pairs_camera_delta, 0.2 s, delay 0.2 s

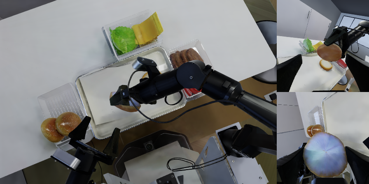R -38 25 590, -73 30 61, 64 2 76, 91. L -107 99 559, 37 -91 17, 86 26 -44, 99. Camera 756, 0 -17 -98

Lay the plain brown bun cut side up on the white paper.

R: position x=-8 y=-11 z=+33 rotation rx=+16.5 ry=+11.6 rz=-3.8 grip=-11 | L: position x=-39 y=+1 z=+8 rotation rx=-5.8 ry=-18.3 rz=-8.5 grip=+1
